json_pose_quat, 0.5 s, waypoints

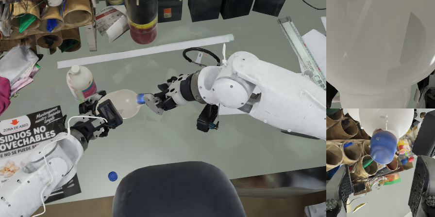R 471 -30 329, 27 65 -71, -78 58 23, 55. L 529 100 176, 72 -56 -41, -67 -42 -61, 77. Camera 60 10 1230, 38 -6 -92, -14 -99 0
{"right": {"position": [0.471, -0.030, 0.329], "rotation": [0.275, -0.376, 0.846, 0.259], "gripper": 0.055}, "left": {"position": [0.529, 0.100, 0.176], "rotation": [0.018, -0.644, 0.537, -0.544], "gripper": 0.077}}

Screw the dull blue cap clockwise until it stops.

{"right": {"position": [0.477, -0.006, 0.303], "rotation": [0.273, -0.377, 0.846, 0.260], "gripper": 0.048}, "left": {"position": [0.529, 0.101, 0.176], "rotation": [0.018, -0.644, 0.538, -0.544], "gripper": 0.037}}
